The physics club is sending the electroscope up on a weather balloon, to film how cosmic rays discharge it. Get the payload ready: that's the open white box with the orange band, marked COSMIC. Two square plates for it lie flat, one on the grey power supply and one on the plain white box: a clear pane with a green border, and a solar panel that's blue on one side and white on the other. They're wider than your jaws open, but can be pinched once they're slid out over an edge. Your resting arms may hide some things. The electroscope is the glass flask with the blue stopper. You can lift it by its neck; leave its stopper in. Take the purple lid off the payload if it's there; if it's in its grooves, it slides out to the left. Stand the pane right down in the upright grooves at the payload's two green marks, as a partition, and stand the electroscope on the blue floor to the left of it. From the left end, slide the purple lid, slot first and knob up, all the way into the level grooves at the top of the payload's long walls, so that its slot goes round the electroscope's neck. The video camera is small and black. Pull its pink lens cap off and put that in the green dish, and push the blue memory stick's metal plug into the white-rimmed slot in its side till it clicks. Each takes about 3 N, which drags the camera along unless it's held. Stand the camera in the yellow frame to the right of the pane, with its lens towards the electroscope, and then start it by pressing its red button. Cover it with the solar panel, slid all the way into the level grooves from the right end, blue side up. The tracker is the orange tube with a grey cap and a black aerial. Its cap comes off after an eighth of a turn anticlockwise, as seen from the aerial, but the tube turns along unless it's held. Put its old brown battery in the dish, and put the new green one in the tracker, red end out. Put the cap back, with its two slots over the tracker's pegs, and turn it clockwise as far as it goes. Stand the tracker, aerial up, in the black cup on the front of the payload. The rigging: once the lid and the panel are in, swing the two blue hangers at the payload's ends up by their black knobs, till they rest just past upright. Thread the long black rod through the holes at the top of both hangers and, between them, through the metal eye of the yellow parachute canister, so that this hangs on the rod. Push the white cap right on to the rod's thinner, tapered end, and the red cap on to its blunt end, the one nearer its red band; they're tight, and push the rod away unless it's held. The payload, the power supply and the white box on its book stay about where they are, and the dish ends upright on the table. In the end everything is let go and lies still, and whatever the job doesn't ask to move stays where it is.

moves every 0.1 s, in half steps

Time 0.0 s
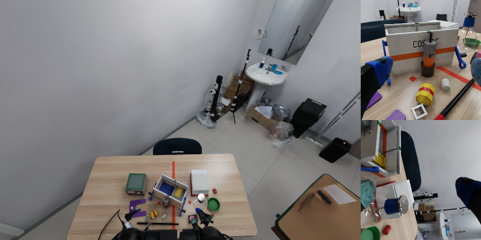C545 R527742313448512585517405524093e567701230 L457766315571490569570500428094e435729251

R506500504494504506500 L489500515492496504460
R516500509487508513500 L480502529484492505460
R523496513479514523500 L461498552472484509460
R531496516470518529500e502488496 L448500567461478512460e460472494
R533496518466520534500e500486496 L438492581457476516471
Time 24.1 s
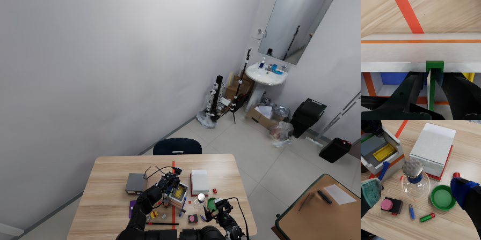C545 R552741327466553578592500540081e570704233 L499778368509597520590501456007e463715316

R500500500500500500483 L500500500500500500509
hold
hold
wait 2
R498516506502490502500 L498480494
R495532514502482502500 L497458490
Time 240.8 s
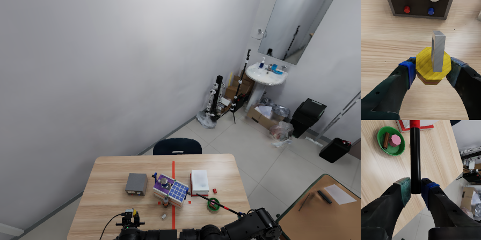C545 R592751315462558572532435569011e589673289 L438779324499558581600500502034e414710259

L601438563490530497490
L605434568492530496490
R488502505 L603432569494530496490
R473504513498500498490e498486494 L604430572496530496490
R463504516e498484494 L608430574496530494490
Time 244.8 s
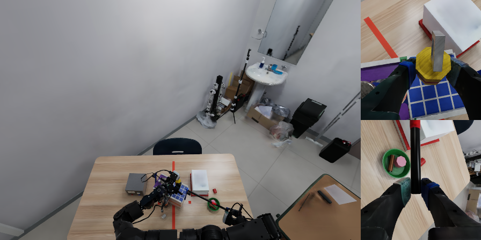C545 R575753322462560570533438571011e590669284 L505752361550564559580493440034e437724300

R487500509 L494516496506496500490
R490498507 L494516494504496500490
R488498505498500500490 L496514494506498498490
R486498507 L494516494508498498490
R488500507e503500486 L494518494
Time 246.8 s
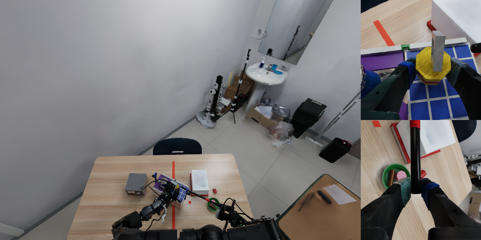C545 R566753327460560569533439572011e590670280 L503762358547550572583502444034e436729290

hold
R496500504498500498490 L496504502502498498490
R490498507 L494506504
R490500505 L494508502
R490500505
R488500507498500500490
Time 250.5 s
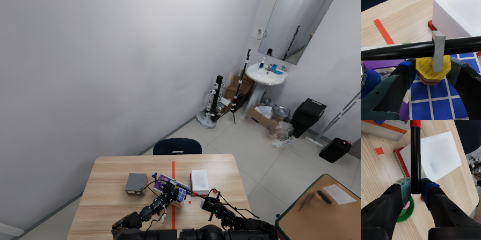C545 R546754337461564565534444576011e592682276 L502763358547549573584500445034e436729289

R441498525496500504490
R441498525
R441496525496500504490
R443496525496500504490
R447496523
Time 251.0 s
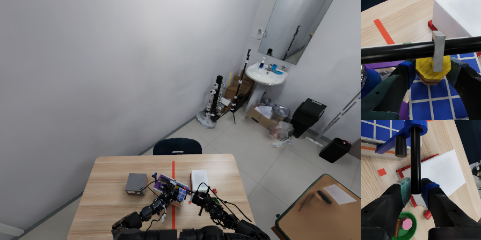C545 R533754343460566563535447577011e590701275 L502763358547549573584500445034e436729289

R455496524500500504490
R475498513
R492498506
hold
hold
R496500504
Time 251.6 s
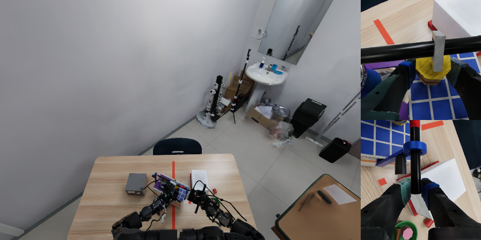C545 R528753345459566563535448578011e587707276 L502763358547549573584500445034e436729289

R492502506498502502490
R488502507
R488500507
R492500506
R490500505
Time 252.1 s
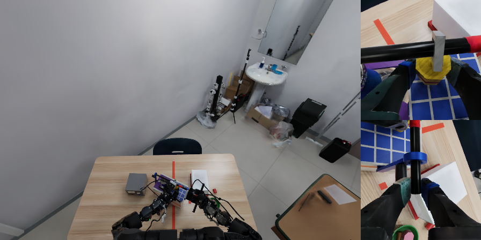C545 R525753346459566563536448578011e585710278 L502763358547549573584500445034e436729289

R488500507498500502490
R490502505
R492500508
R490502507
R492500506
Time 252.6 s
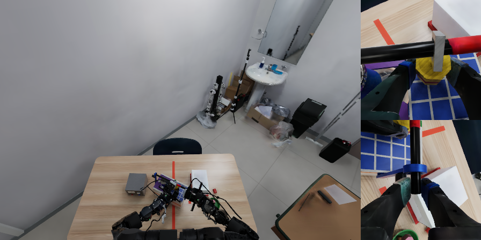C545 R523753348459567562536449578011e583713279 L502763358548549573584500445034e436729289

hold
hold
hold
hold
R500502500500500502517 L500500500500500500516
R500502500500500500517 L500500500500500500516
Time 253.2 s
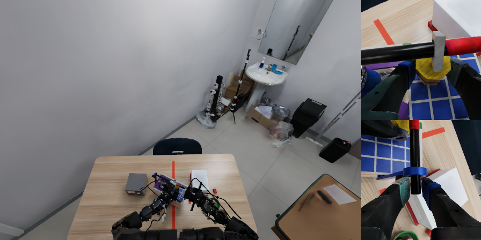C545 R522753348458566562536449578019e583713279 L502763358548549573584500445040e436729289

R502502500500502500513 L500500500500500500514
hold
hold
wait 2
R511486487 L489492483
R520472471 L478482465
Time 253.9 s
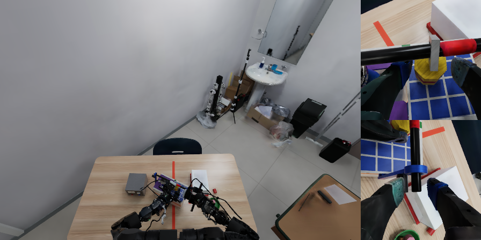C545 R523752346459566562537449578026e584712278 L502761357549548573583500445048e434728289

R543486474496510504500 L459486442489508511500
R559508483489520509500 L448494425481518521500
R584550504481536513500 L444498419472528533500
R597578525479548517500 L442506415464536542500
R607594532477556519500 L446514427466536540500
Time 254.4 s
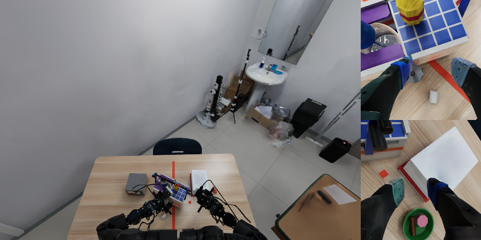C545 R541761347467570564563466570026e588705274 L491761337548574546568502427048e422719286

R605594531477556521500 L447524437470530538500
R607594532477554521500 L455558444472524537500
R604592533477554521500e464558508 L465580450476520533500
R602584535479552519500e459558518 L468606456478514529500
R597580531479550521500 L480614459479512525500
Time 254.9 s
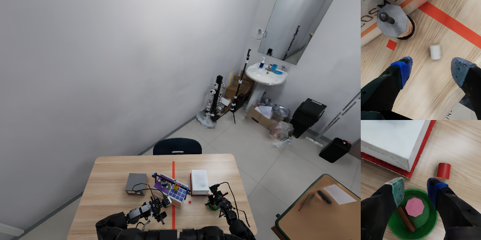C545 R565784354481578560592493538026e581717276 L481779324529594520553502415048e421717287

R579562524483540515500 L486596465483508519500e535544488
R559544519489530509500 L495570472487506513500e533542482
R527520511496514506500 L501536482492500506500
R510506505 L503516488
R500498504
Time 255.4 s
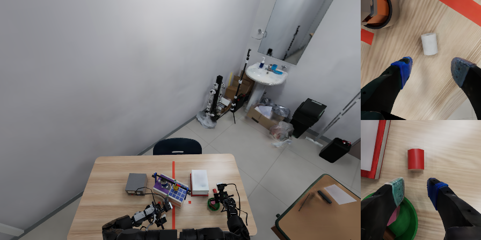C545 R575792357487581557598500522026e576721282 L479790320522597512549500413048e426723286

hold
hold
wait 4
R498508508500502500520 L504514504
R495516516500502498520 L506528506502502498500
R493522522500502498511 L510534505
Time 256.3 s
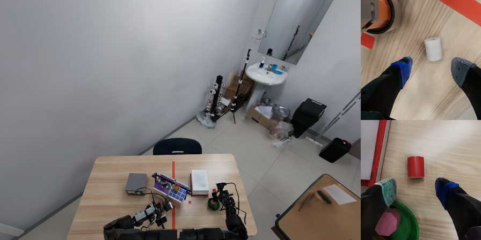C545 R574793360487580558598501520045e574723285 L480794322522597514549501413048e428725286

R495526520 L508536498e523522489
R497528518 L510534497e525522487
R499528516 L512532497
R502518508 L510518499
R502508500 L506506500
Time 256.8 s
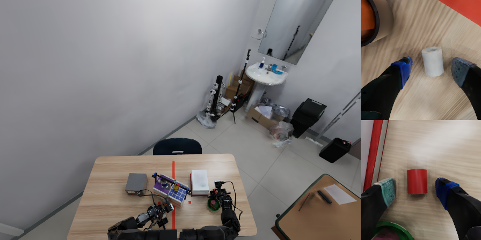C545 R573798364487580558598501520046e568725292 L481800322522597513549500413048e432728285

R504502496 L504500498
R504502496
R502502496
R502502496
R502504498
R500508498
R502506498
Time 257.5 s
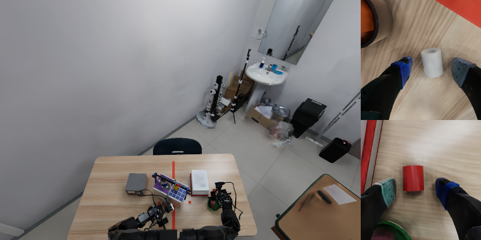C545 R574799363488581558598500520046e568725292 L481800322522597513549500413048e432728285

R496502502
R498498504
hold
hold
hold
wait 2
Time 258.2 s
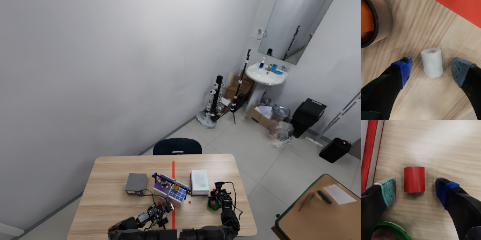C545 R573799363488581558598500520046e568725292 L481800322522597513549500413048e432728285

hold
hold
R500500500500500500460 L500500500500500500460
R500500500500500500460 L500500500500500500460
R500500500500500500468 L500500500500500500465
R500500500500500500478 L500500500500500500480
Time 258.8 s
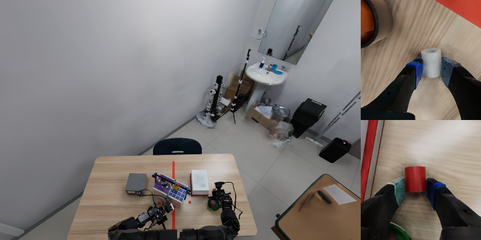C545 R573799363488581558598500520022e568724292 L481800322522597513549500413020e432728285

R500500500500500500478 L500500500500500500480
R500500500500500500478 L500500500500500500480
R500480500 L500478500
R498460500 L500456500
R494424498502496500490 L498418502
R490402493502492500490 L493392510
